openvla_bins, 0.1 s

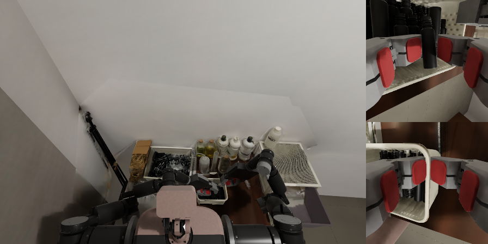R 271 411 1168, -35 60 72, 94 26 24, 8. L 191 448 1129, 63 48 61, 77 -43 -46, 17. Camera 1223, -2 -69 -73

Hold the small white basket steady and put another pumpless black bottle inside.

128 128 128 128 128 128 18 128 128 129 128 128 128 39
